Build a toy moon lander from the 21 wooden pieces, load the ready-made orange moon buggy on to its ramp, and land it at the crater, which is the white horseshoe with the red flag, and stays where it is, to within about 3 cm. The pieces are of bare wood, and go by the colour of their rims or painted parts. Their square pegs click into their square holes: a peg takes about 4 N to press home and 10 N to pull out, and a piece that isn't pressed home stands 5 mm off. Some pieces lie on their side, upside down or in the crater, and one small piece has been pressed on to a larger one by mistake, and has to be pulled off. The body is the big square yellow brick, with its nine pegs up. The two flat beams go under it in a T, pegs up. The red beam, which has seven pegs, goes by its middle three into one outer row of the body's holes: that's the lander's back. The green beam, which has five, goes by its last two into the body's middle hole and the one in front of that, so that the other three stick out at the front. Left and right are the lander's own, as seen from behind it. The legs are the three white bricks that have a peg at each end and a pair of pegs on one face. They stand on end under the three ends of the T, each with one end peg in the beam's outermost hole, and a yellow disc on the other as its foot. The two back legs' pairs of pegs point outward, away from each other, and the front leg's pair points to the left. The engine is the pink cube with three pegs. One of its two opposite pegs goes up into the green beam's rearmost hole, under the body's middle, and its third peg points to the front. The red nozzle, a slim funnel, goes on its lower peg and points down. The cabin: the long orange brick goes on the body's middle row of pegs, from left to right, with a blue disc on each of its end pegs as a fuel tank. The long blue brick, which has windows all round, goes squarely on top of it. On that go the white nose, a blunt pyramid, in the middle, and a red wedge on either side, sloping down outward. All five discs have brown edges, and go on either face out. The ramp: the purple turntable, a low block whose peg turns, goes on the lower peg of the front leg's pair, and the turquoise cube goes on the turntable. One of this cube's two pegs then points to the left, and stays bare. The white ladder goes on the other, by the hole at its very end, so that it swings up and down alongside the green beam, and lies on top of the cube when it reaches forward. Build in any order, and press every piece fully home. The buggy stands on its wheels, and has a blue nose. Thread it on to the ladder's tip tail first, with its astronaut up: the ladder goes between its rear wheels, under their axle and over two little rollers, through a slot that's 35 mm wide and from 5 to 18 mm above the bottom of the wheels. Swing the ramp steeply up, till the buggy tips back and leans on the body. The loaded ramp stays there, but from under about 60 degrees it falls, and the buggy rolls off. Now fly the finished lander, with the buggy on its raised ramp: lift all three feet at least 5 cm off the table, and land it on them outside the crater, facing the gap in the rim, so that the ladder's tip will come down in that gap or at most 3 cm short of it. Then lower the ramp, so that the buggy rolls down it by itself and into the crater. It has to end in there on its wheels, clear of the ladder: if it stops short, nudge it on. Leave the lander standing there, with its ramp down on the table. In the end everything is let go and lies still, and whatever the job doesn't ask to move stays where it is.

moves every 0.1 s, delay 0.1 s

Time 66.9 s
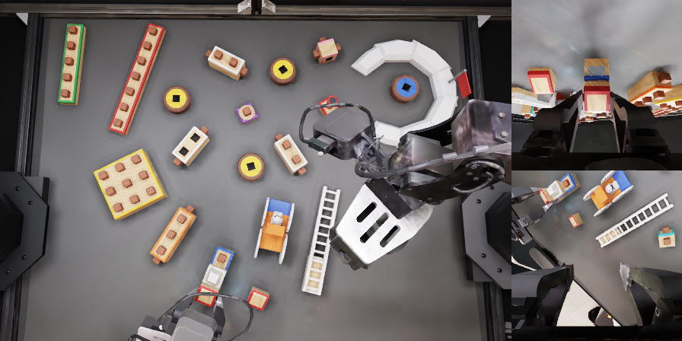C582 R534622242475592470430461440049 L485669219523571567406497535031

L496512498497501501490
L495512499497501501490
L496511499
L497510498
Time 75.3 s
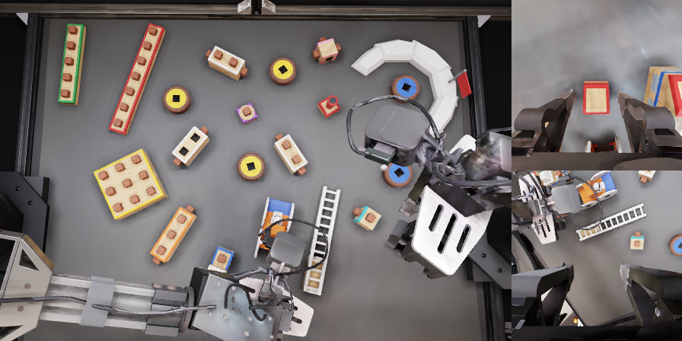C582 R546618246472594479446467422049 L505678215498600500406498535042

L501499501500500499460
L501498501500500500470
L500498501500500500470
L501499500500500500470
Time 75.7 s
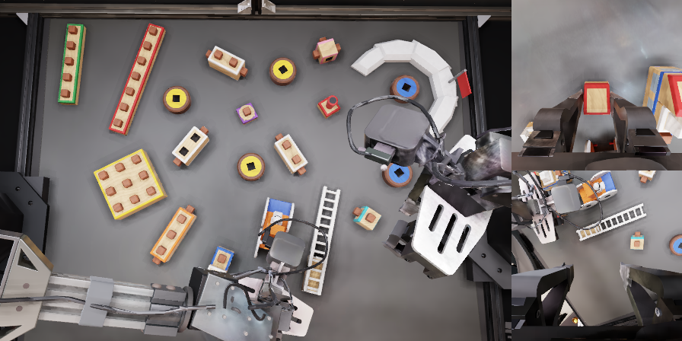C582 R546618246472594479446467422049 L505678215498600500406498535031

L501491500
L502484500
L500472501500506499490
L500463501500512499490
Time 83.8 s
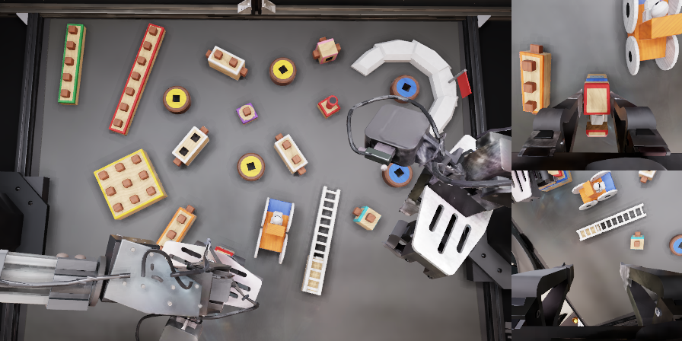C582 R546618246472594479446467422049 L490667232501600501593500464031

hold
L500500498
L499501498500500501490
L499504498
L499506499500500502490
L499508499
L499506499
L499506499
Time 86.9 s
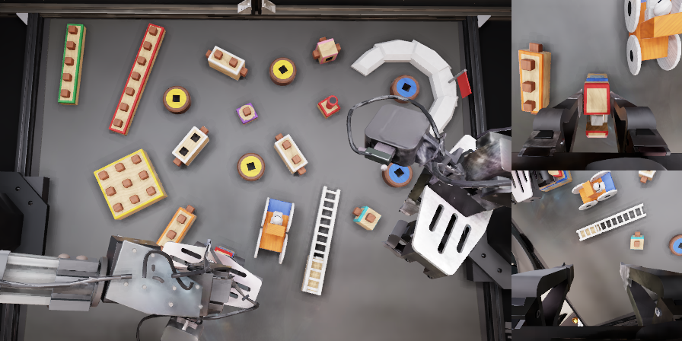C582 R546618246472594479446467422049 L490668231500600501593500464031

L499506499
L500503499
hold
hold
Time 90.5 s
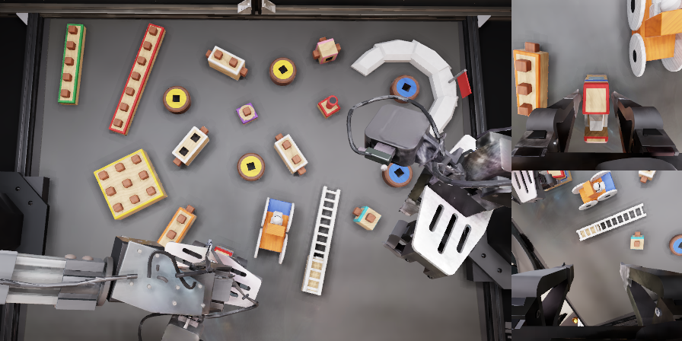C582 R546618246472594479446467422050 L490670231500600502593501464039

hold
hold
L500492500500500500511
L501485499500500500511
L504471503499494499507
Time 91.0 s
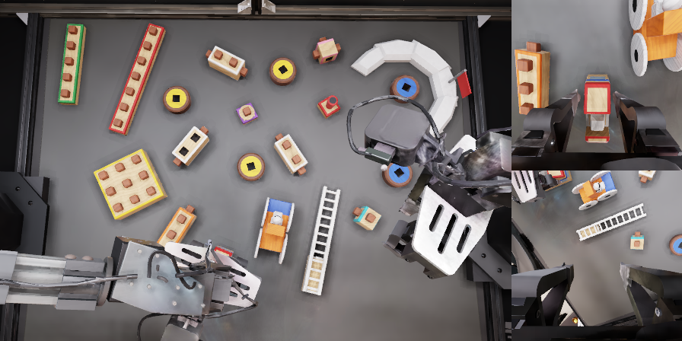C582 R546618246472594479446467422050 L489670231498600502593503464049

L505461505499489498500
L508463513498478497500
L511473520498469498500
L512484526497464498500
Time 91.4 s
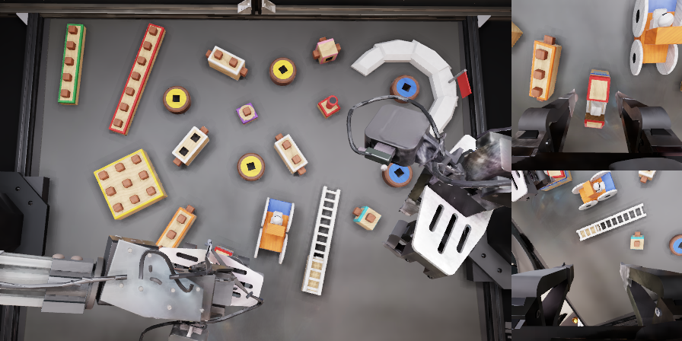C582 R546618246472594479446467422050 L490660235497600500600503492050

L512490526497463498500
L510496526497463499506
L510498525497463500506
L509499525497464501500
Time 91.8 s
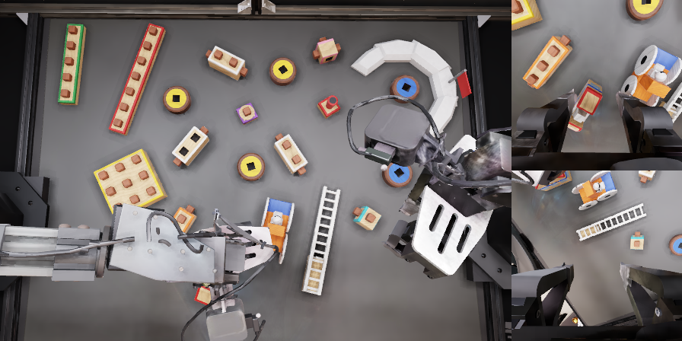C582 R546618246472594479446467422050 L492659241498600497595503531055

L509500525497464501500
L509499526498463500500
L509499526498463500500
L509498525497464500500
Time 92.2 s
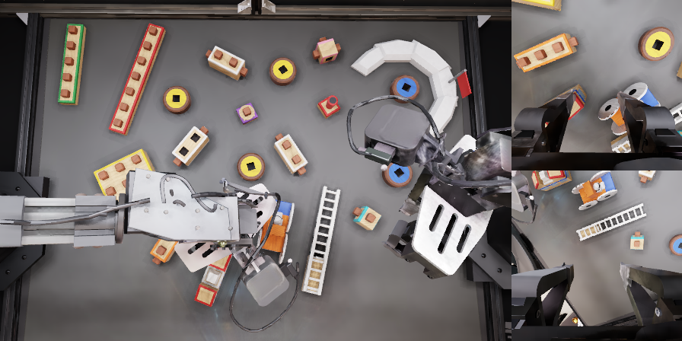C582 R546618246472594479446467422050 L494660249497600494571506570055

L508498526497464501500
L508499527497463501500
L508498526498463501500
L508498527498464501500
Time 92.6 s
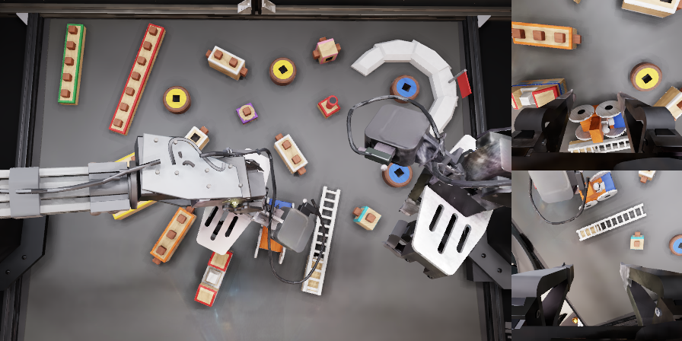C582 R546618246472594479446467422050 L495660256498600491533510594055

L507498527497464501500
L506498528497464502500
L507497529497463502500
L507498528497464502500
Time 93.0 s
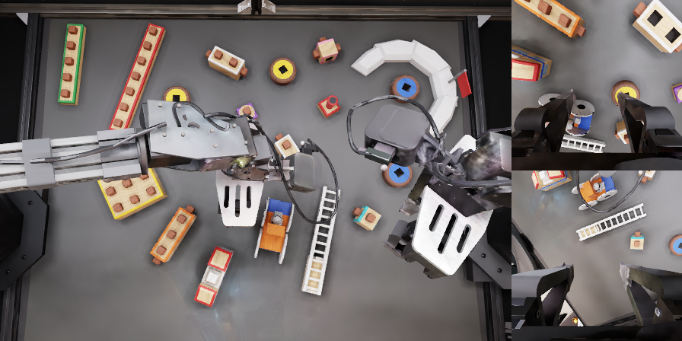C582 R546618246472594479446467422050 L496661264498599487488513598055

L506498528498464502500
L505498529498464502500
L505498529497464502500
L505498531497464502500
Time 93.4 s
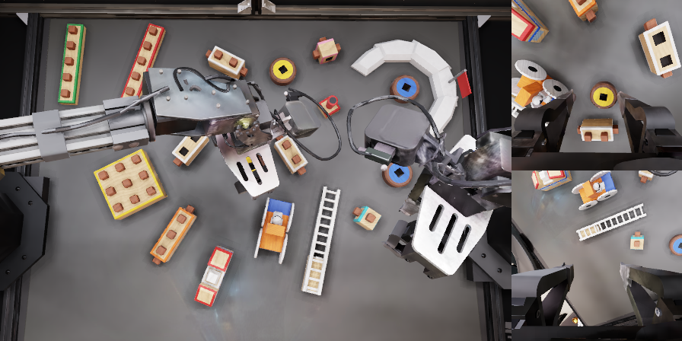C582 R546618246472594479446467422050 L497662272500599483441514579055

L504498531497464503500
L504497532497464502500
L503498531497464503500
L503497533497464503500
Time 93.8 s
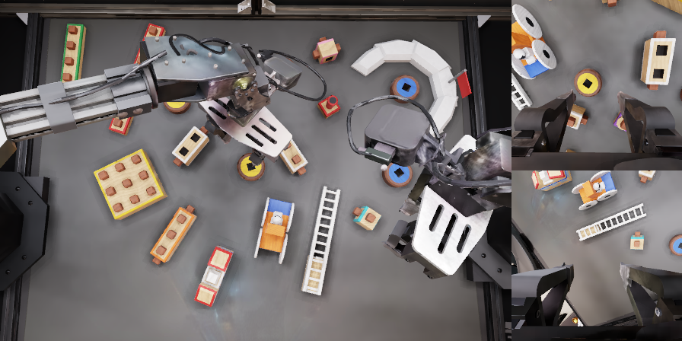C582 R546618246472594479446467422050 L498662280503598480414512550055

L502497533497464503500
L501497533497465503500
L501498534496464503500
L500498534496464503500
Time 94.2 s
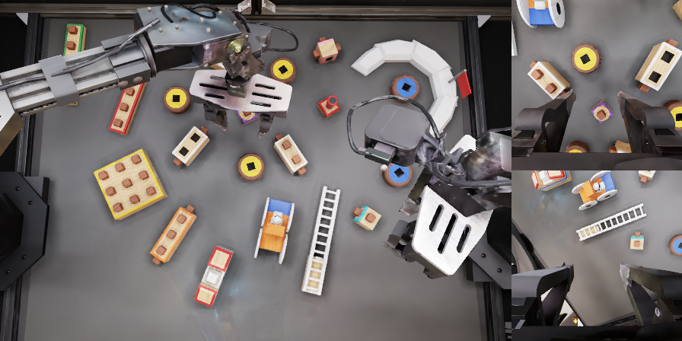C582 R546618246472594479446467422050 L498663289506597478401508507055

L498498535496464504500
L499499532497468503500
L499501528497472503500
L501509519498480502500
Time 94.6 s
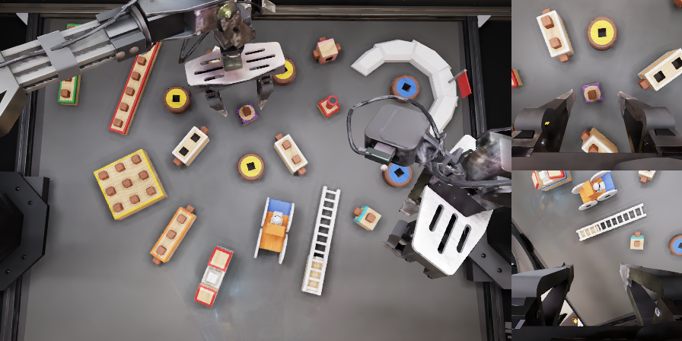C582 R546618246472594479446467422050 L497664298509597476406500467055

L502516512499487501500
L503517506500493499500
L502515503500497499500
L499510502
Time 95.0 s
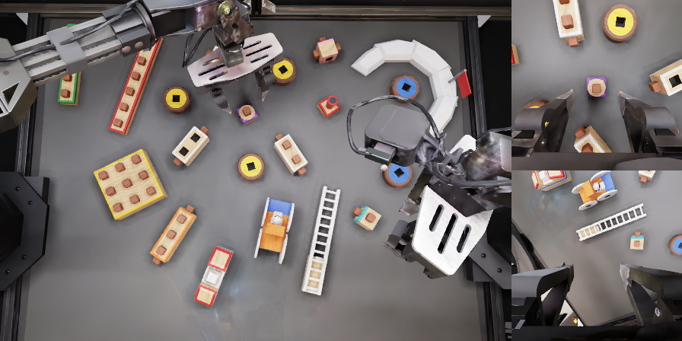C582 R546618246472594479446467422050 L499669300511596476410500457055

L499503502
L498500503
L497500503
L498500503
L498500503
L498499503
L498499503
L498499503
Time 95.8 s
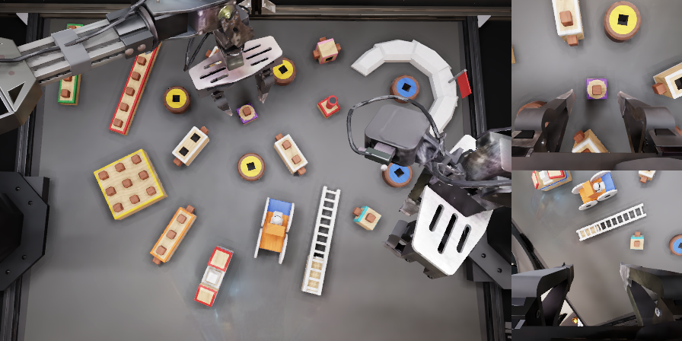C582 R546618246472594479446467422050 L498671300511596475410499457055

L500498501
hold
hold
hold
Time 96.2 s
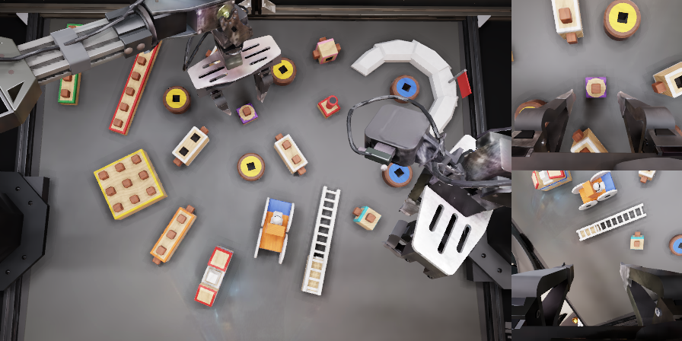C582 R546618246472594479446467422050 L498671300511596475410499457055

L501497500
L501505499501499500500
L503508498
L502510497500498500500
L502511496
L501512495
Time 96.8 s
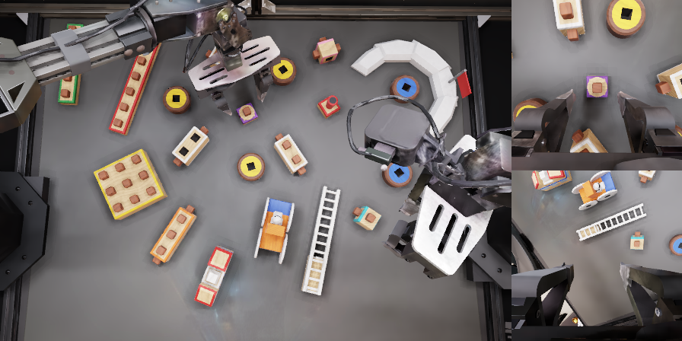C582 R546618246472594479446467422050 L498673301512597477411501455055

L502513494
L502513494
L502513493
L502513492
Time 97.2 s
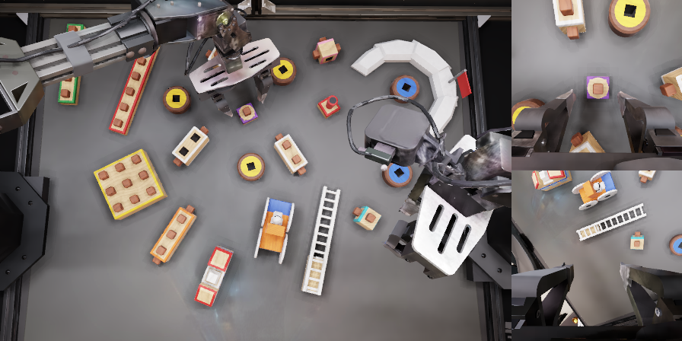C582 R546618246472594479446467422050 L498675301513597477411501454055

L501512492
L502509492
L501507493
L501507493
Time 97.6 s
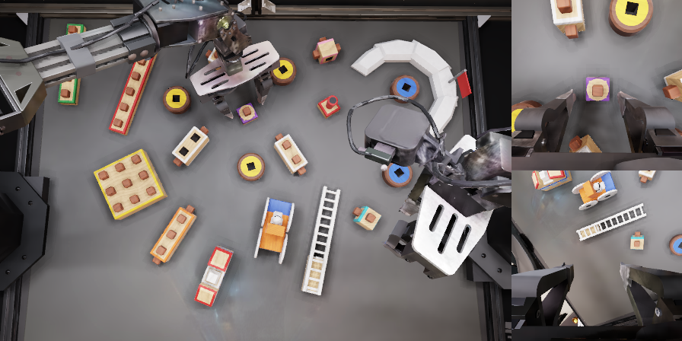C582 R546618246472594479446467422050 L498677301513597477411501454055

L501506493
L502505493
L501505494
L501503497
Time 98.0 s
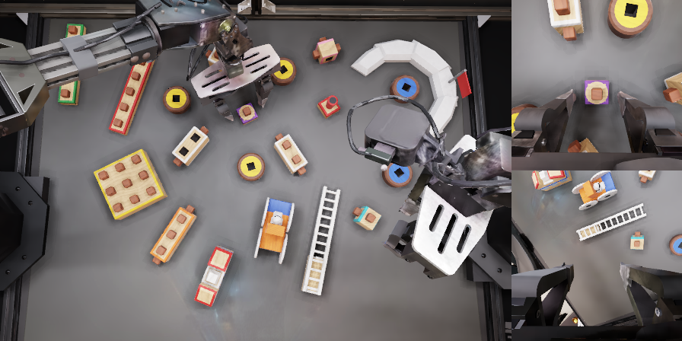C582 R546618246472594479446467422050 L499678299512596476411500455055

hold
hold
hold
hold
L500500500500500500460
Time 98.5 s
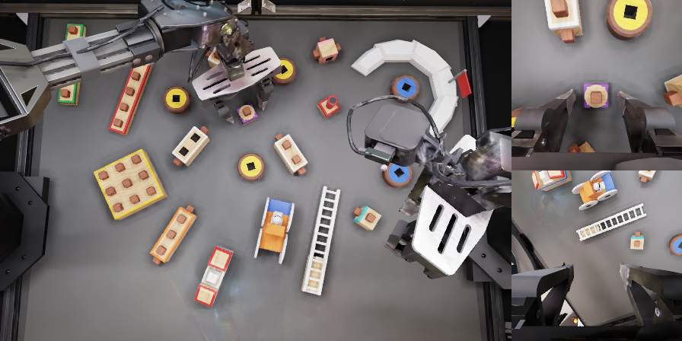C582 R546618246472594479446467422050 L499678299511596476411499455055

L500500500500500500460
L500500501500500500460
L500500500500500500470
L500499501501500500470
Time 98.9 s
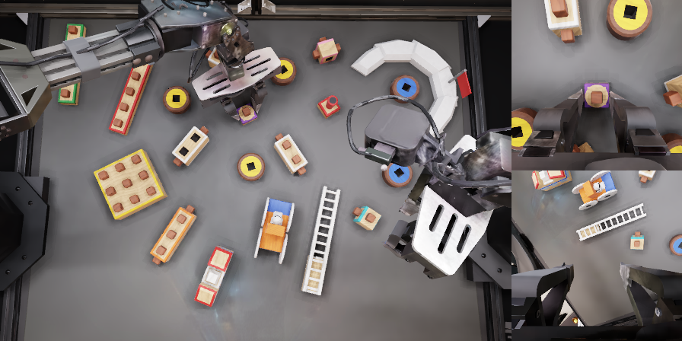C582 R546618246472594479446467422050 L499678299511596476411499455030

L501499501501500500470
L500493501
L501486501
L505473498501499499490
L511461496
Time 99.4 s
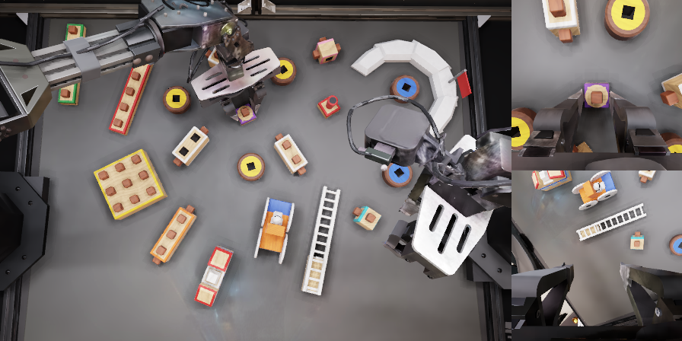C582 R546618246472594479446467422050 L498676298509596475412496454030

L524452486502498497490
L533452477502496497490
L537459472502496497490
L533466472501497497490
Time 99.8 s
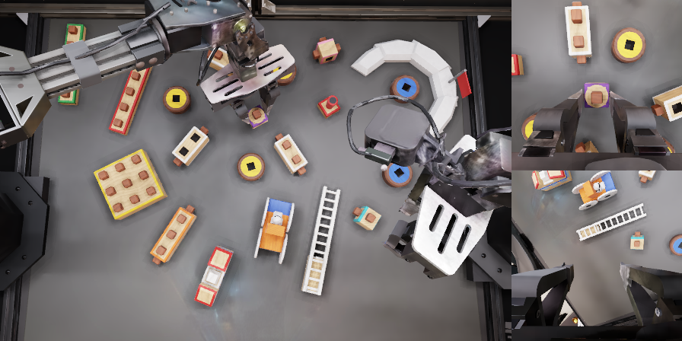C582 R546618246472594479446467422050 L507665292511597476414497449030

L522478482501499498490
L517488486501498498490
L516495487
L515497488500498499490
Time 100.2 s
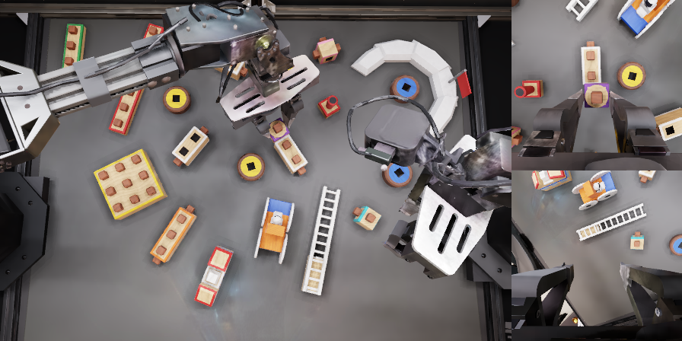C582 R546618246472594479446467422050 L514661285512597477415498447030

L511502490
L507505494
L506507497
L505504498
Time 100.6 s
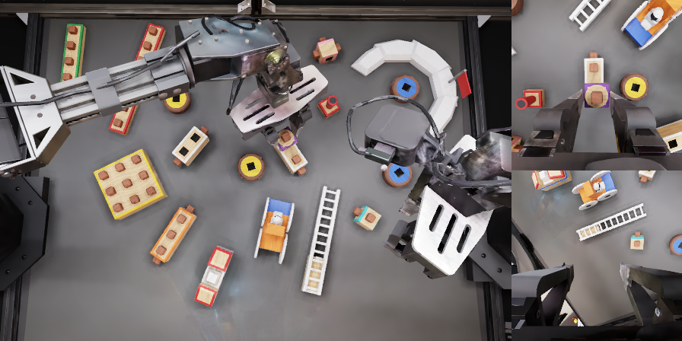C582 R546618246472594479446467422050 L516663283513597477416498446030

L503504500
L502505499
L501507499
L500507498
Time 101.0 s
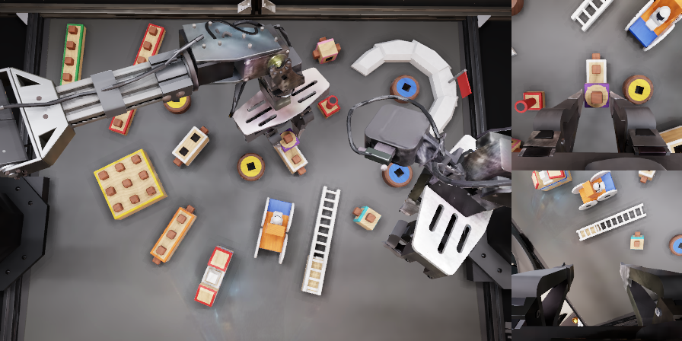C582 R546618246472594479446467422050 L517664283514597478416499446030

L500507499
L499505499
L500502498
L499502499
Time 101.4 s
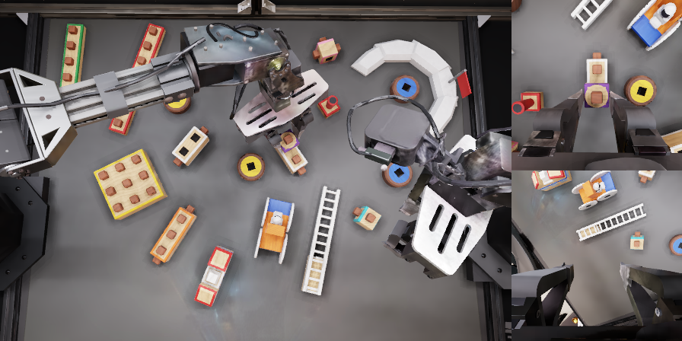C582 R546618246472594479446467422050 L517666283514597478416499446030

hold
hold
L500501498
L499500498
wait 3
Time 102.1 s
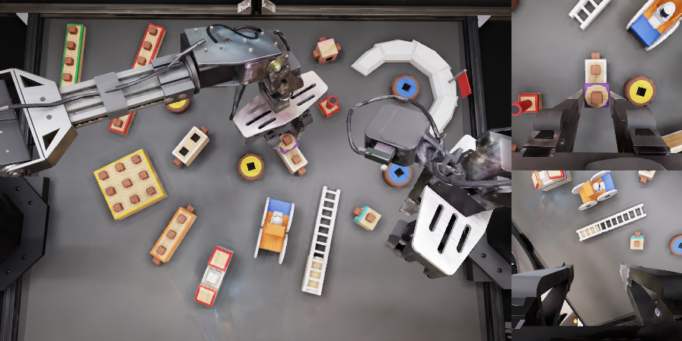C582 R546618246472594479446467422050 L517667282513596477416499446030

hold
L501499500501499499490
hold
L501498501
L500498501
L500499501
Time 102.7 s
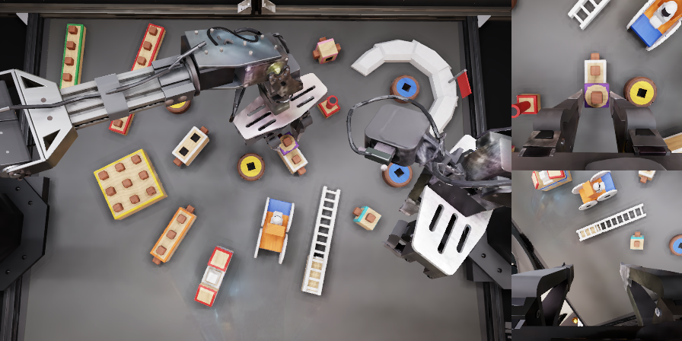C582 R546618246472594479446467422050 L517668282513597478416499446030

L500501501500499500490
L500503501
L499506501499499502490
L499505500
L499505500
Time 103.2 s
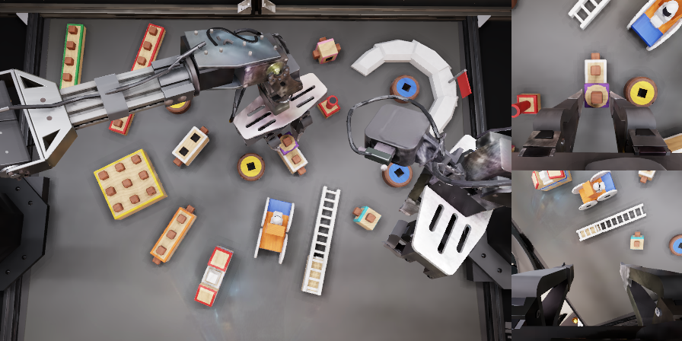C582 R546618246472594479446467422050 L517668282513597477416499446030

L501505501
L501505502
L501505502
L501505502
L501505501
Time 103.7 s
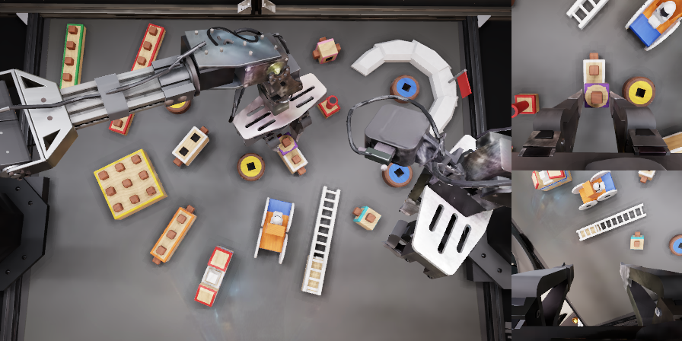C582 R546618246472594479446467422050 L517668282513597477416498446030

L500505501
L499505502
hold
hold
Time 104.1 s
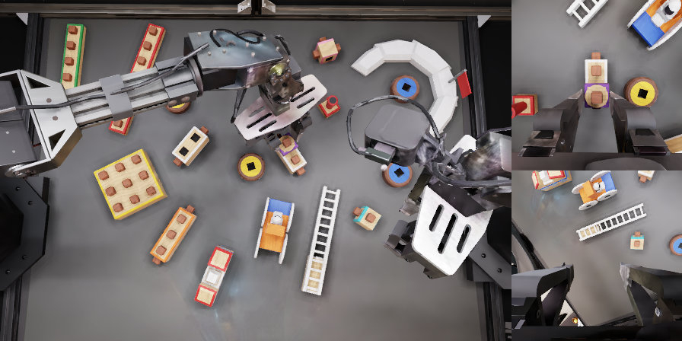C582 R546618246472594479446467422050 L517669282512597477416497445030

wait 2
L498505501
L496510500500501501490
L496511500
L494512500
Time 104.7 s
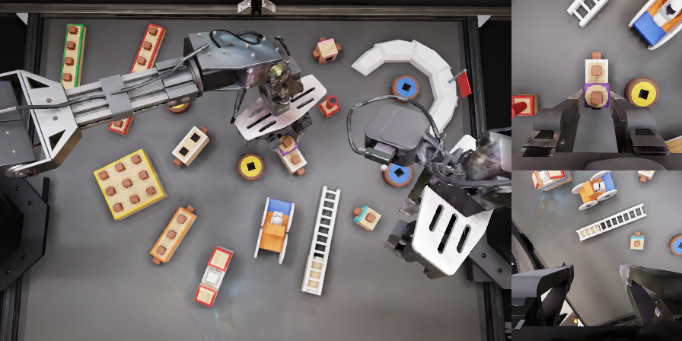C582 R546618246472594479446467422050 L517670282512597477416498445030

L493515500
L493516500
L492517499
L493515500
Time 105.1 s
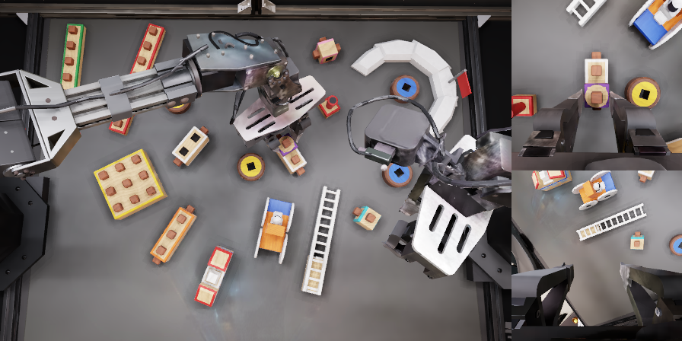C582 R546618246472594479446467422050 L517670282514596478416499445030

L493515499499501503490
L495512500
L497509500500501502490
L496509500
